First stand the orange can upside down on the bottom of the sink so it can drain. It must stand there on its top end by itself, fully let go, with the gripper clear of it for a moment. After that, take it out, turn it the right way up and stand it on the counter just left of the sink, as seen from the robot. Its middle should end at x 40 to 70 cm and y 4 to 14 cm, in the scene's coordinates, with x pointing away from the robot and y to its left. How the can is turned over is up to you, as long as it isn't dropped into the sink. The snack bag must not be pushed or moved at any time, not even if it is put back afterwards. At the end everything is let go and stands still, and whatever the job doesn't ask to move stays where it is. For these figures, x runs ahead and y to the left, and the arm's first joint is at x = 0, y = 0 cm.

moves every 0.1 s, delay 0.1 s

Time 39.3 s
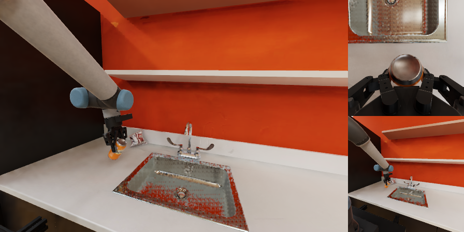C510 R437571393518598495474500404053

R498516500509500530490
R498518500509500531490
R498518501509500531490
R498519501509500531490
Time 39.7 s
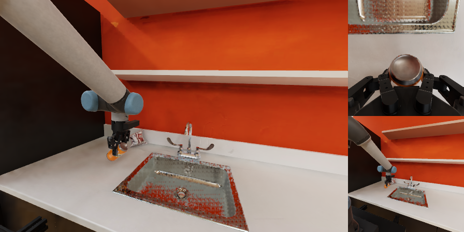C510 R437575393493600502474500404053

R498521501509500531490
R497523500508500531490
R497524500508500530490
R497519499506500523490
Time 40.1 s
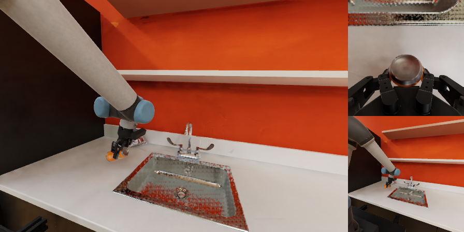C510 R437579394468594509474501403053

R497519499506501522490
R497518499505501521490
R497517499505501520490
R497517499505500519490
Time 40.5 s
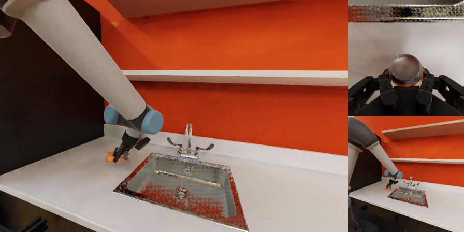C510 R436583394451586514474501404053

R497517499504500518490
R497516499504500517490
R497515499504500516490
R498511499503500512490
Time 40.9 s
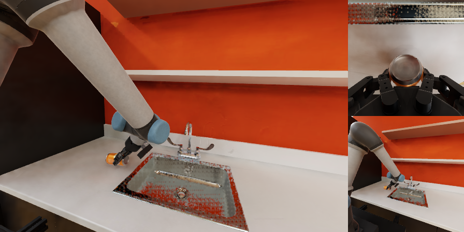C510 R436586393439577517474501404053

R499510500502500508490
R499509500501500505490
R499508500500500503490
R499506500
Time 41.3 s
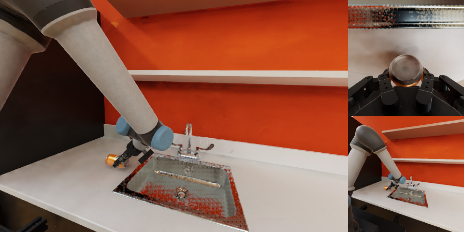C510 R435589393433572519474501404053

R500505500500500501515
R500503500500501501515
R499503501498501493515
R499503501496501486515
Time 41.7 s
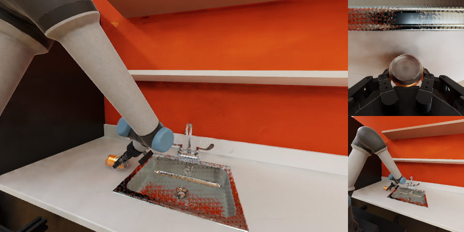C510 R436590393433572519474501404053

R498503500493500479515
R497502500492500474500
R497501500492500471500
R497500500492500470500
